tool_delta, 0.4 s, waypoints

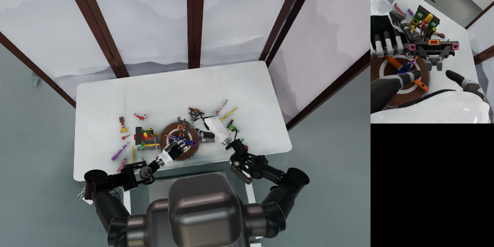R 36 1013 380, -86 49 12, -19 -53 83, 35, tips -31 128 185, -36 177 193, -34 130 137, -57 133 135, -75 133 133. L -31 1056 346, 41 -69 59, 31 72 62, 14, tips 46 132 180, 52 163 188, 48 129 136, 70 130 131, 89 132 128. Camera 1244, -1 93 36, 100 2 0

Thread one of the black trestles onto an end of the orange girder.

R502502504500500499505t500500500i500500500 L500500500500500500486t500500500i500500500r500500500
